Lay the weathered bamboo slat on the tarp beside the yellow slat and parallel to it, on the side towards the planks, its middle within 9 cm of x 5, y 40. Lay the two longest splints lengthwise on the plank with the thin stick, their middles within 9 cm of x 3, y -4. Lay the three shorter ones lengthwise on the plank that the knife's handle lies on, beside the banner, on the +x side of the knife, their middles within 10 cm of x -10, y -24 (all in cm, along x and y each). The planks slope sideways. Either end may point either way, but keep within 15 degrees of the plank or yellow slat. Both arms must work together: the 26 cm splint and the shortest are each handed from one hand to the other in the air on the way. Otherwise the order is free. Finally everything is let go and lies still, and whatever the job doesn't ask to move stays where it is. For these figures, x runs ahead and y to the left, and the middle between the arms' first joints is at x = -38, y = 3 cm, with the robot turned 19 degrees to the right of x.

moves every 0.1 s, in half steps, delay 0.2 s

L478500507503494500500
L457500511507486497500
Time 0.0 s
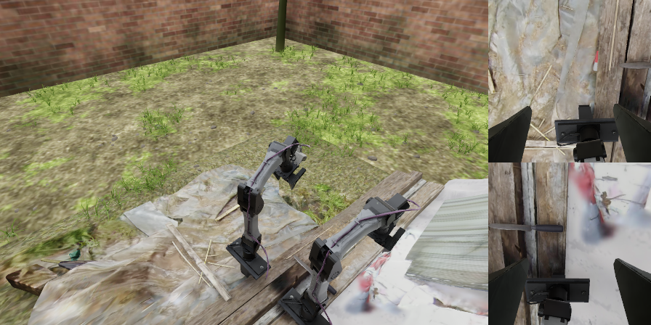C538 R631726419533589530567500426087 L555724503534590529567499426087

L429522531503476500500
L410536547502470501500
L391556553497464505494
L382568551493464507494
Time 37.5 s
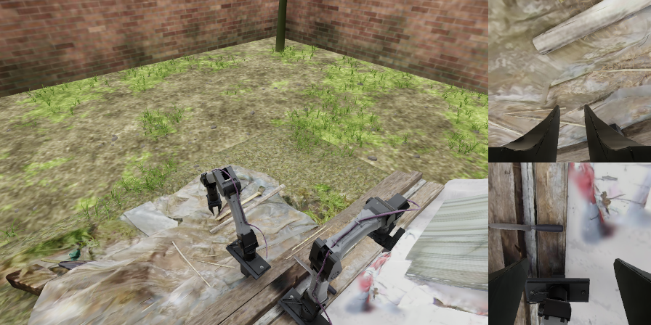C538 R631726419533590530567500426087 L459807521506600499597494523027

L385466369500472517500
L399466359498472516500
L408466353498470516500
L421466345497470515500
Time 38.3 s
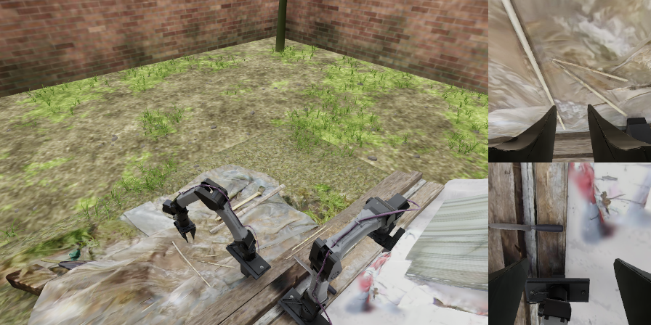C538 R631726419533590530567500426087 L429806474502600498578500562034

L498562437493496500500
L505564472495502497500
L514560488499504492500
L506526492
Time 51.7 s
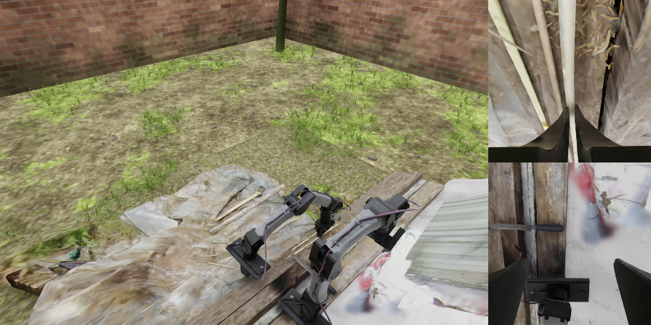C538 R631726419533590530567500426087 L612826498508598485560483422005

L499500509500496497511
L497500508498496499508
L496502502
L510450517505498493500
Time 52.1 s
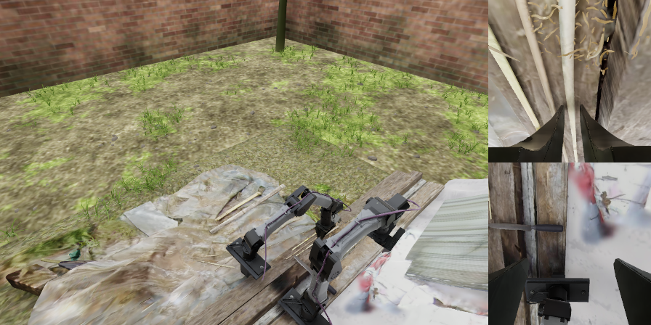C538 R631726419533590530567500426087 L613826496508598483560481423016

L522396531510498485500
L513360544513496485500
L502340553513496485500
L455384576509484494500
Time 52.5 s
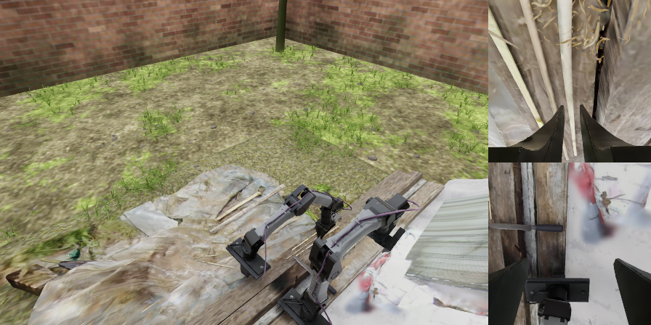C538 R631726419533590530567500426087 L613818497509598484560482422016

L413434598504474501500
L385478612504464505500
L374498614503458507500
L374500604504458505500
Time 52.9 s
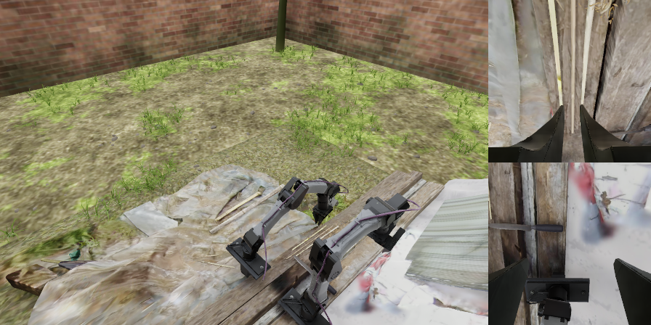C538 R631726419533590530567500426087 L605803508512599489567483427016

L378492599508458503500
L372486590508456503500
L366486584507456505500
L360490572505454503500
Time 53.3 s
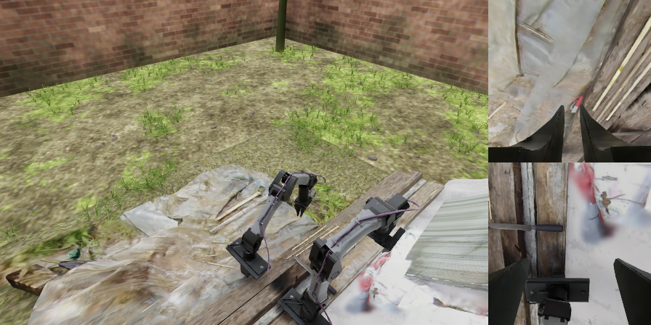C538 R631726419533590530567500426087 L582805523508599491583488445016

L356492564505454503500
L351492551504452505500
L349492542505452506500
L346492530505452506504
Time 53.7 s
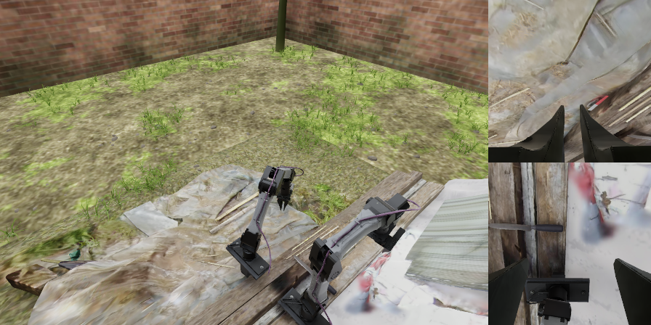C538 R631726419533590530567500426087 L554806535506600493595492470016

L346494520504452508500
L345494507503450507500
L344496499501448508500
L345496483501448508500
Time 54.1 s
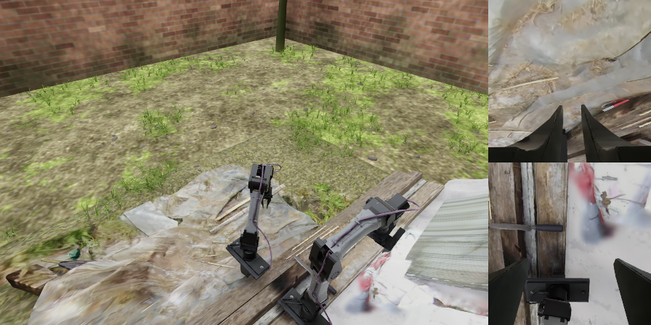C538 R631726419533590530567500426087 L530806537503600494600496493019

L347496474501448508500
L350494459501446508500
L353496452500446510500
L359496436499444509500
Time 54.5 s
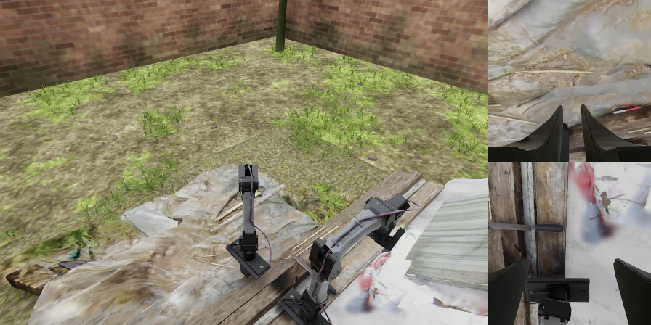C538 R631726419533590530567500426087 L501807531501600492597501524019

L363498427499444509500
L372500411496442509505
L378500403496442509505
L391500391496442509500
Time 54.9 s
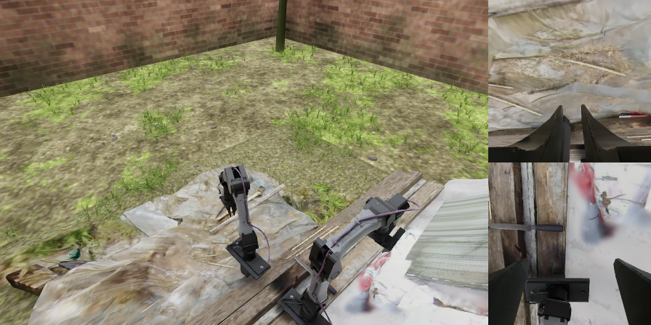C538 R631726419533590530567500426087 L478807517500599488585506553021

L399500384494440508500
L414500372493438507500
L425502368491436509500
L443502363490436507500
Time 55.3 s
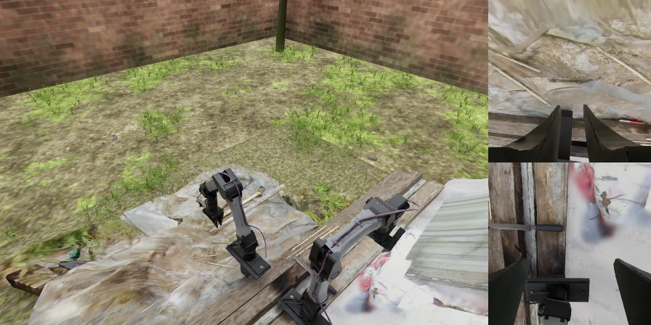C538 R631726419533590530567500426087 L463808499502599484566511574024

L454502364490438507500
L478524376489444502500
L495546386488450496500
L504562419492468494500
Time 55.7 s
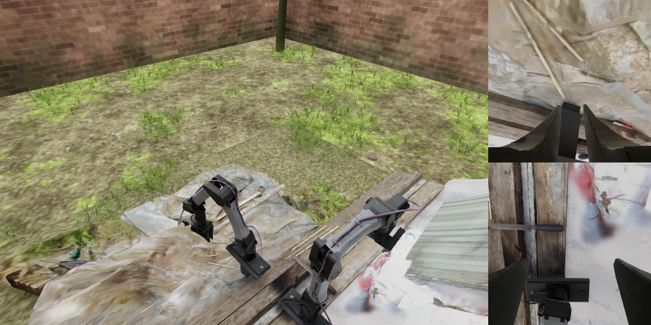C538 R631726419533590530567500426087 L455809475507597479537517591024

L502574445492484494500
L506568470496494492500
L508556481499498492500
L507534487499498494500
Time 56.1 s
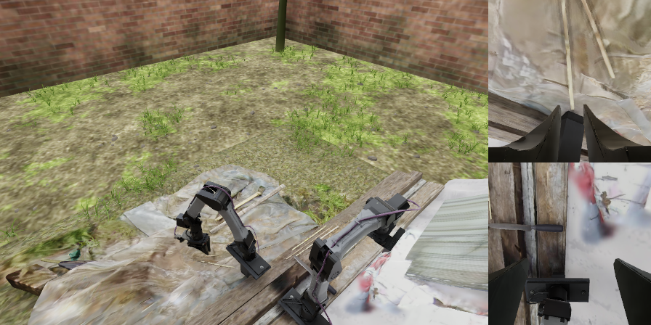C538 R631726419533590530567500426087 L454819462511597477521521596024

L504522491
L505514493
L502514494
L502514494
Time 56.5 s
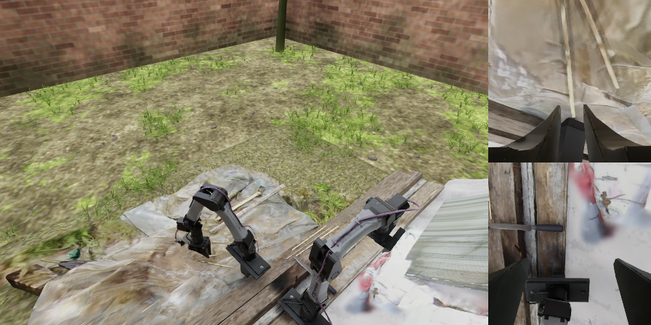C538 R631726419533590530567500426087 L455822462511597477522520595024

L502514494
L502514494
L502514494
L501510496
L498504499
L496502502
L496502502
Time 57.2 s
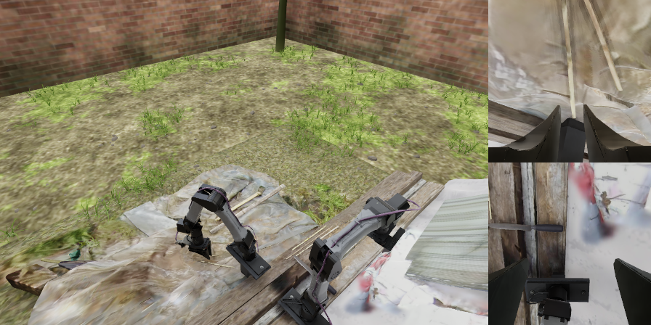C538 R631726419533590530567500426087 L456823461513596476521521595024

L496502502
L496502502
L496500502
L496500502
L496500502
L496500502
L496500502
L498516496
L499534492
L508546486
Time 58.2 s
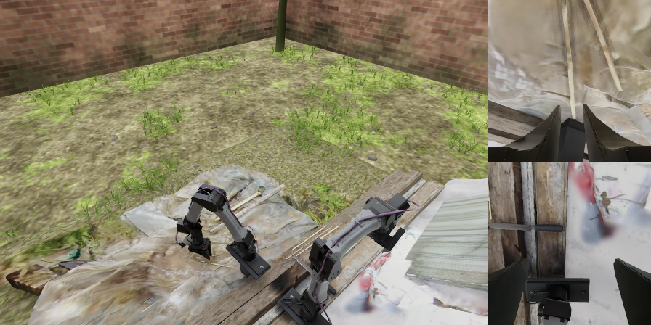C538 R631726419533590530567499426087 L455824461513596476521521596024

L518548481
L523538482496500495500
L520528485
L514516490498500496476
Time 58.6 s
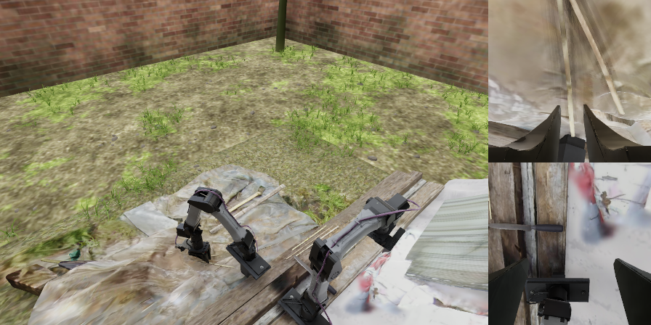C538 R631726419533590530567499426087 L455832459512597477520520596024

L510506493498500496476
L509502494500502497491
L506500495
L508500496
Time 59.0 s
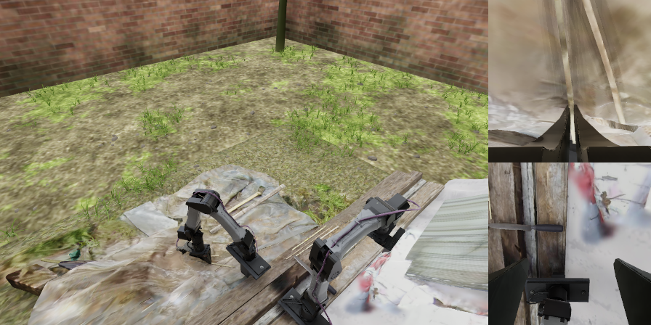C538 R631726419533590530567499426087 L456834458513596477520520596004

L508500496
L508500496
L508500496
L508500496
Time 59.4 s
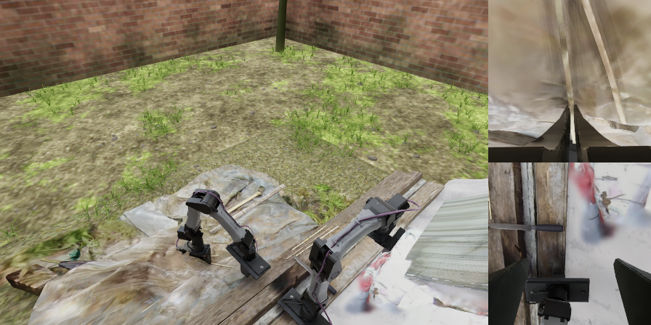C538 R631726419533590530567499426087 L455834458513597477521520596004

L510500497
L507500497
L504500498
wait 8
L473464520501500508497
L445428539504500518497
L438390556506500519497
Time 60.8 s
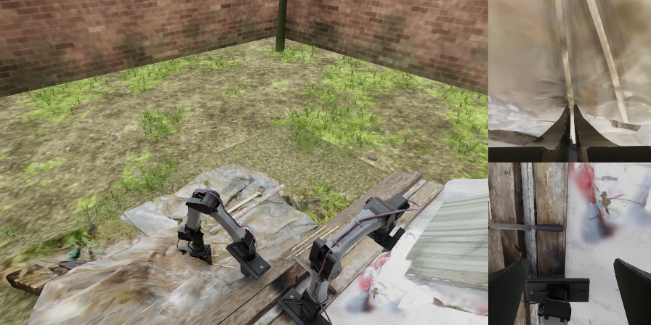C538 R631726419533590530567499426087 L457834458514596477521520596004

L436368570508500523497
R500514517498506503500 L469390606510500517497
R499526536495514507500 L503418637513500512497
R497550566492526511492 L537446662515498506497
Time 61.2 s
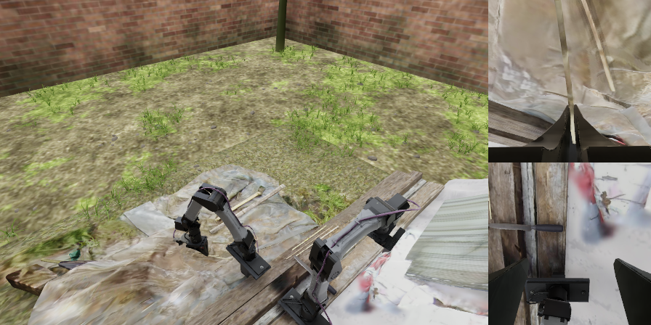C538 R631726419533590530567500426087 L452819464510597477522520595004

R494572584488538516492 L561454666519494504497
R489578605489550519488 L579456662522490503497
R487570618493558517492 L593454655522490503497
R474572619493562517489 L619458629517488497497
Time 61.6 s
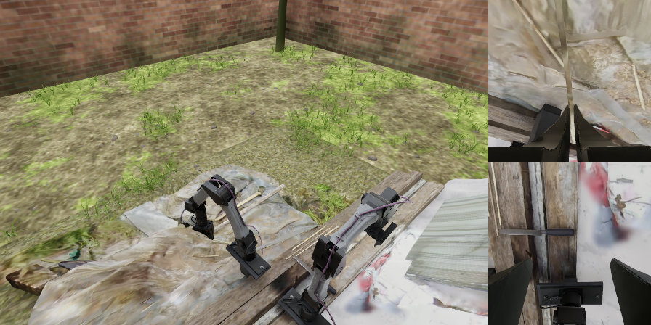C538 R630732431530592525563500422078 L459812485508597479528518594004

R465570618494564515493 L638464606512488494497
R447570619496564519490 L646466595515488493497
R433572624499562526494 L650466590518488496497
R424572620499562526491 L656462574516488494497
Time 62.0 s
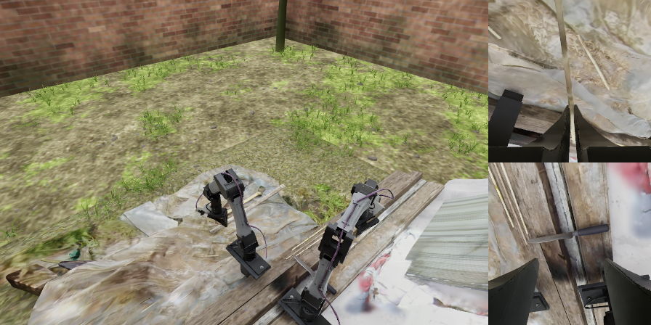C538 R622748453521597510541501409063 L481809505509598483531513594004

R419570617500560524493 L658460564516486494497
R409568614503558524490 L664460546516486492497
R405568616505558523493 L667462531514486490497
R395568612504556525491 L669460510513486489497
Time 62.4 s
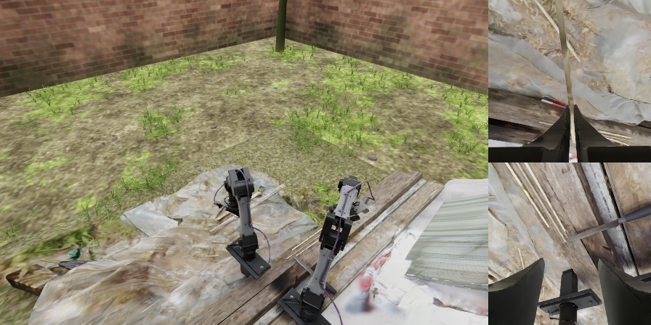C538 R611759469511599503520501402053 L503806513509599488533509594004

R389568607504556525494 L669462498511486491497
R380578586499554526491 L664460480510486490497
R375586568495554528494 L658462468510486490497
R388590550493548524494 L641464458508486489497
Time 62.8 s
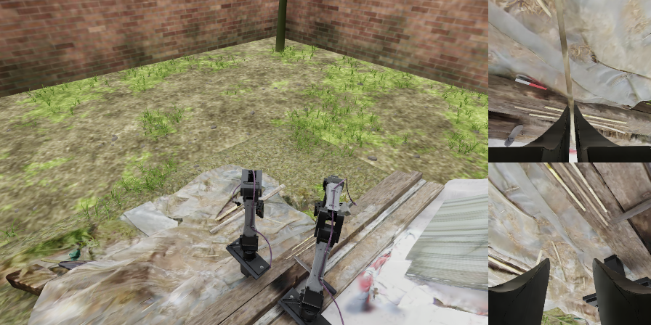C538 R591773487499600503494503400041 L533802512511599494535502594004

R401596535489542522500 L627466453507486490497
R432594520491530516500 L600480456504486491497
R453590508490522510500 L584492462503486492497
R480578498490514503500 L543520474496486495497
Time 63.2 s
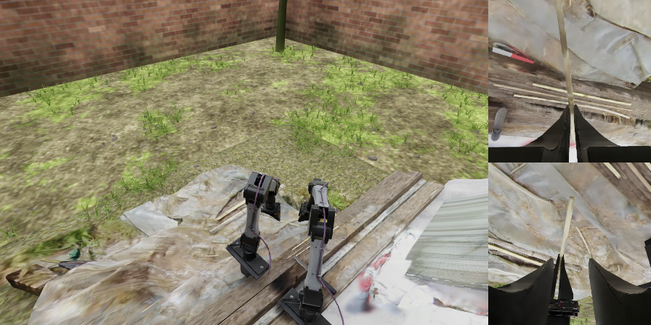C538 R576786496490599505477502403035 L553799504513599498535497594004

R494568491489510495500 L514540483491488499497
R497548490491506496500 L501532488490492500497
R497534490492504494500 L501520488490496500497
R499528492493504495500 L505500496
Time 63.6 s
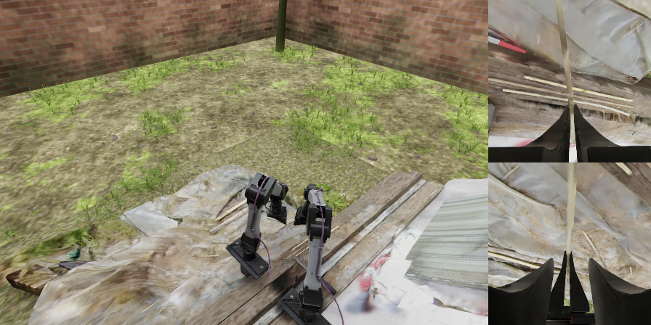C538 R574794497489599504472500404035 L558805501512599497532499595004

R499526492493504495500 L508498499
R499524492493502495500 L508496499
R499522492493502495500 L508496499
R497522493493502495500 L508496499
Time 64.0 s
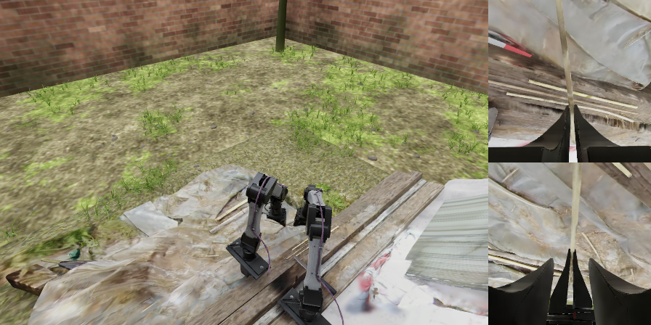C538 R574794496490599504471500404035 L557805501512599496532500595004

R497522493493502495500 L508496499
R497522493495502497500 L508496499
R497522493494502498500 L506496499
R499522492492502497500 L506498499
R499522492492502497500 L504498501
R497522493492502497500
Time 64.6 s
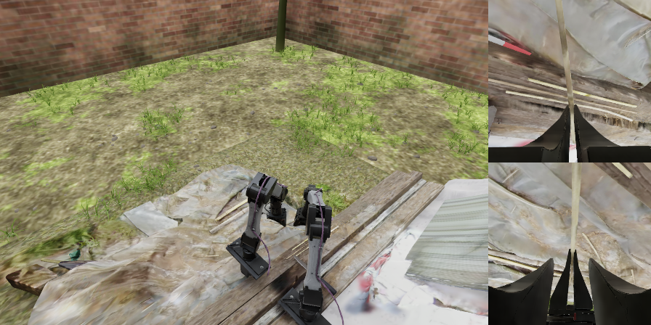C538 R574794497490599504471501404035 L558805500513599496531500595004

R497520493494502498500
R497520493495502497500
R497520493495502497500
R499520492494502498500
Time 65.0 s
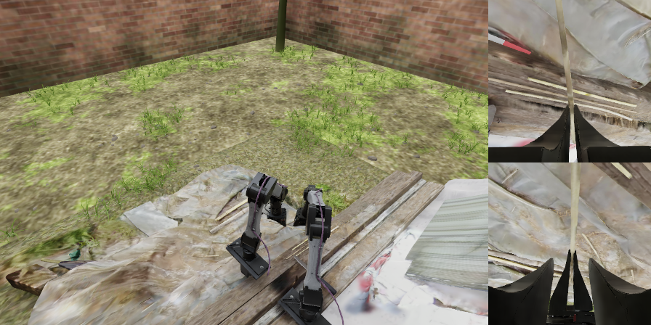C538 R574795497490599503471500404035 L558805500514599495530500595004

R499518492494502498500
R497518493495502497500
R497518493495502497500
R499518492494502498500
R499518492492502497500
R497518493495502497500
R497518493495502497500
R491544489490504493500
R486572485487506491500
R483582486487506491500
R484582484487506493500
R491564489490504493500
R494550491493504493500
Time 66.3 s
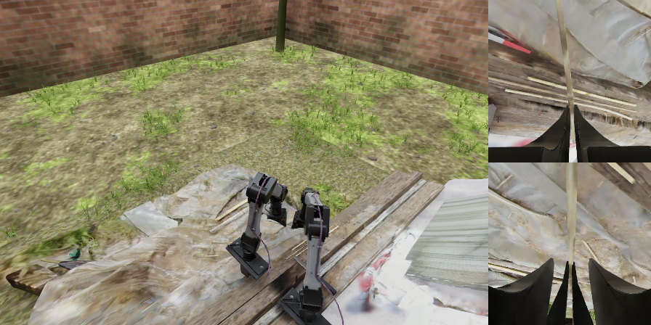C538 R571803496492600502470499404035 L558805501514599495530500595004

R498526496498502496500
R500508500500502500500
R501506498
R501506498
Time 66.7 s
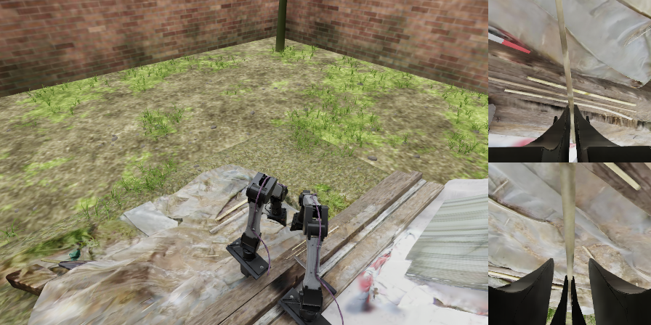C538 R571805497493600502470500405035 L558805501514599495530500595004

R501506498
R501506498
R500506500
R498506499
R498506499
R500506497
R501506498
R500506497
R500506497
R500506497
R500506497
R500506497498502499465
R500506497498502499465
R501506496498502499485
R501506496
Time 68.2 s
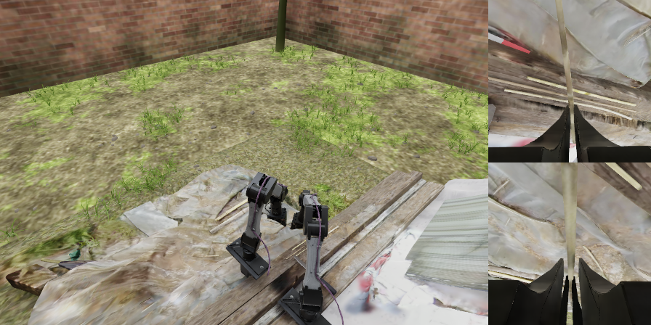C538 R571805497493600503470500405003 L558805501514599495530500595004

R501506496
R501504496
R501504496
R501504496
R501504496
R502504497
R501504496
R501504496
R501504496
R502504497
R502504497
R502504497
R502504497
R502504497
R502504497
R502504497 L500498500500500500521
R502504497 L500500500500500500521
L502498501503500500515
R500498503
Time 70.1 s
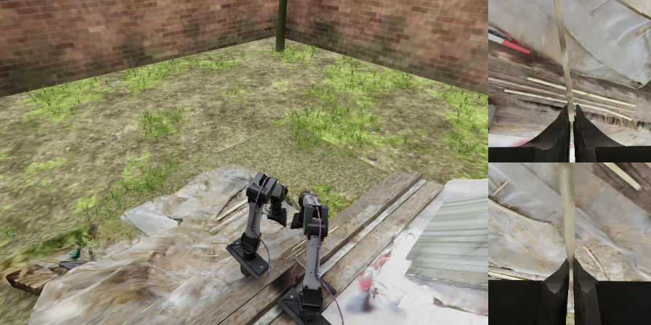C538 R571806497493600502469500405003 L558805501514599495530500595015

R499498504
R499498504
R499498504 L500456520508500496500
R499498504 L501414540516500492500
R525484510503492502497 L468404558520498492500
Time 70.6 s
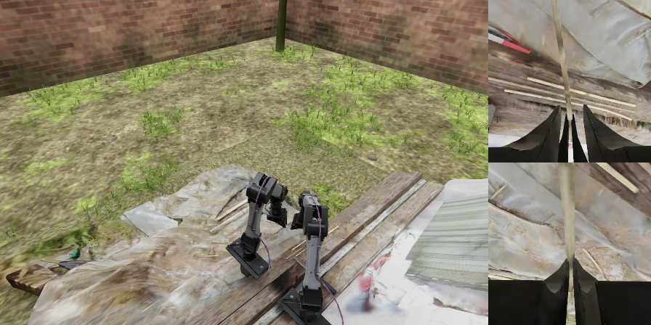C538 R571806496493600501469499405003 L558804501514599495530500595023

R553472516504488505497 L435420564516496494500
R597474505502474504497 L389480556503494502500
R632480494500462500497 L367524555495496507500
R647490470496448499497 L354536546495498507500
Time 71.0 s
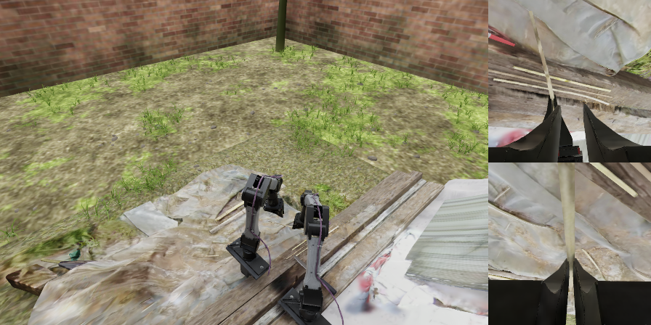C538 R576805497493600501471498404003 L552792510517598504524492597023

R651492458493438500497 L350538535495500507500
R651492443494432498497 L347528521499500504500
R653492437495430497497 L345524515501502506500
R648490424493428495497 L345524497501502506500
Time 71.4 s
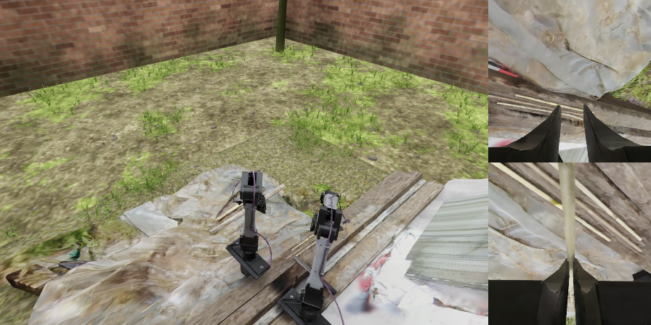C538 R600804491492599493487492401003 L527796519514599503515494599023

R645490417492426494497 L344526485501502506500
R639480402491426491497 L346526468501502506500
R637470394493426490497 L347528460501502506500
R627472384490428490497 L351528443500502507500
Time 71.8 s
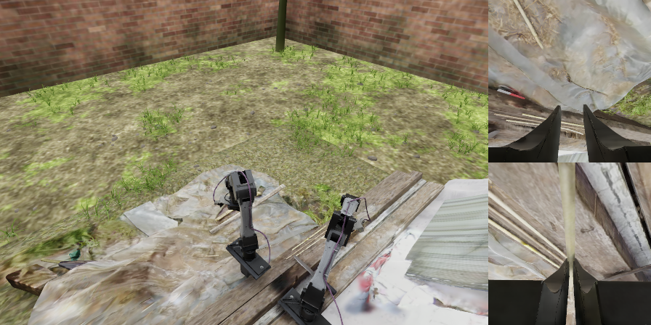C538 R624803478496599486516487402003 L500799518513599505507494600023

R619472378490430490497 L355528431498500506500
R598488400494440488497 L363528412498500506500
R581500420497450488497 L368528403497500508500
R550534440495464497497 L381528388497502508500
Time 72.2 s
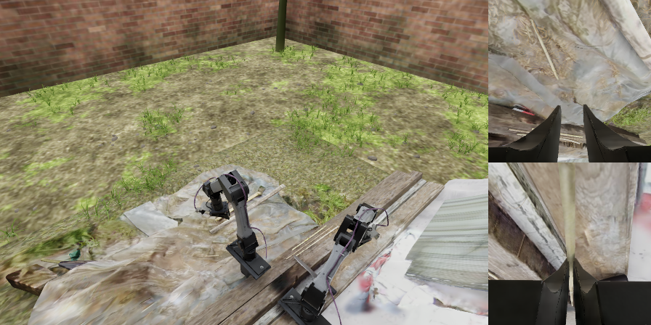C538 R645807456504598479546479413003 L473803508512599508497492600023

R525564451491474506497 L388528378495502507500
R509552474494482505497 L402528369497502505500
R495548489494486505497 L414530362495502504500
R493530493497490505497 L454546371494502498500
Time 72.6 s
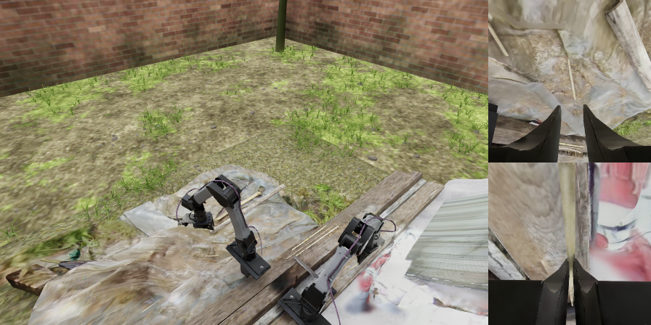C538 R651814450508597478555477420003 L456806492509599509490492599023

R498514496499492502497 L486564382492504494500
R500504497499494502497 L510578421493508493500
R500504497 L524586449493508490500
R500504497 L524572473494508491500
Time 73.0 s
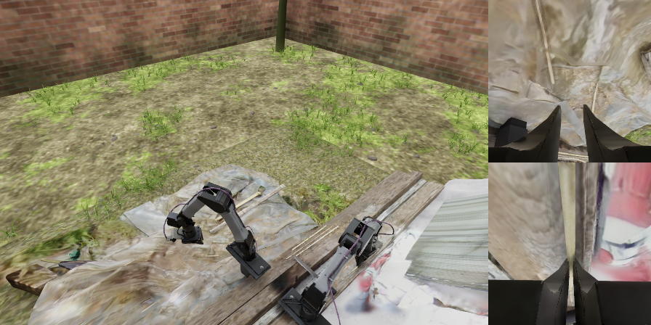C538 R651818448508597476558476422003 L445814472507599510485492599023

R500504497 L523558482494506491500
R500504497 L522536483495504494500
R500504497 L520524485495502494500
R500504497 L519516484495502494500
